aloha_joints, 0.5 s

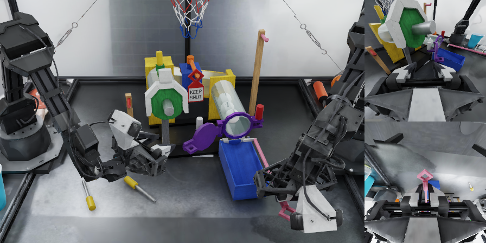R joints 53 17 4 -14 84 -41, -270 -200 120, 33 3 -94, -13 99 -1, 14. L joints -44 24 28 81 82 -140, -93 64 130, 74 -65 -20, -66 -75 -1, 50. Camera -830 7 729, 81 1 -59, 1 -100 0
[-0.761, 0.415, 0.485, 1.413, 1.424, -2.440, 0.64, 0.929, 0.293, 0.063, -0.249, 1.475, -0.708, 0.18]

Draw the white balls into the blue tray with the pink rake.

[-0.761, 0.415, 0.485, 1.413, 1.424, -2.440, 0.65, 0.882, 0.258, 0.072, -0.262, 1.459, -0.761, 0.00]
